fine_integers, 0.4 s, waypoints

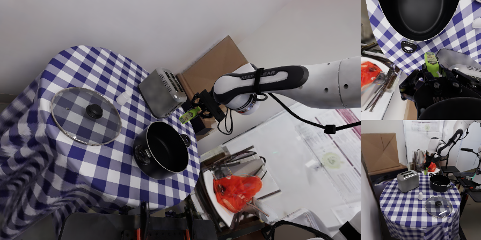R 605 -103 210, 19 -16 -97, 64 77 0, 39. Camera 69 424 512, 64 -62 -45, -14 -67 73
60520,-10269,21041,9797,27329,-1288,3934

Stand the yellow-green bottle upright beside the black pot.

54850,-22667,19828,10166,27108,-1390,0
